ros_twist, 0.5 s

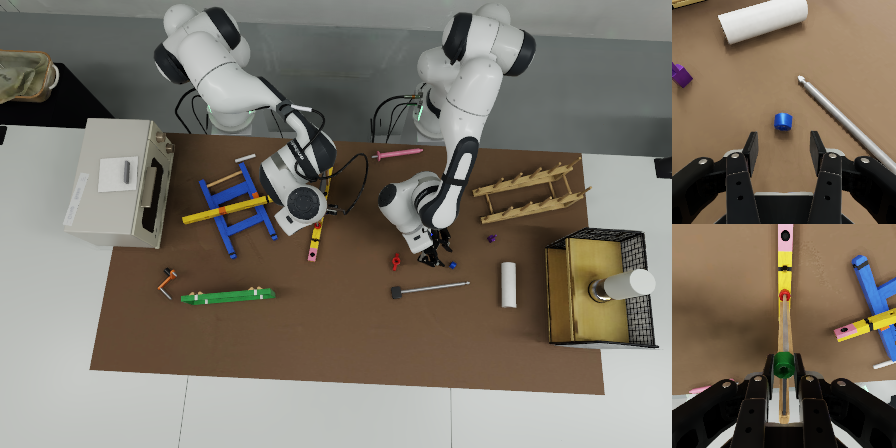R 484 -33 218, -26 3 -96, -12 -99 0, 21. L 579 371 49, 34 62 -71, 87 -48 0, 51. Camera 875 42 1449, -27 -1 -96, -4 100 0

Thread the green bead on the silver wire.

right_twist: {linear: {x: 0.000, y: -0.001, z: 0.000}, angular: {x: 0.00, y: 0.00, z: 0.00}}
right_gripper: {position: 0.000}
left_twist: {linear: {x: 0.000, y: 0.000, z: 0.000}, angular: {x: 0.00, y: 0.00, z: 0.00}}
left_gripper: {position: 0.051}
